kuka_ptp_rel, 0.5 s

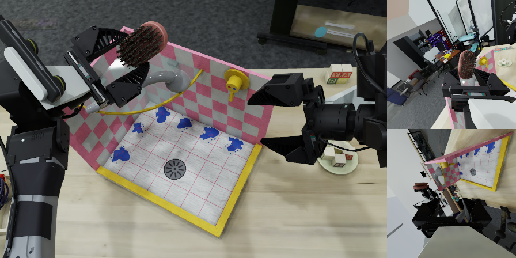R joints 6 80 96 -66 -49 65, 306 -71 348, 33 80 -50, -45 -33 -83, 82. L joints 13 78 75 4 61 28, 409 173 425, 68 -74 1, -64 -59 -49, 58. Camera 8 7 843, 49 9 -87, 5 -100 -7

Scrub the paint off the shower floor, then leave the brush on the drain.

R: PTP_REL {A1 4.48, A2 -1.98, A3 -1.85, A4 10.63, A5 -1.54, A6 16.36}
R: GRIP(83.0)
L: PTP_REL {A1 -3.00, A2 -4.14, A3 -13.13, A4 16.51, A5 5.01, A6 -0.20}
L: GRIP(44.9)
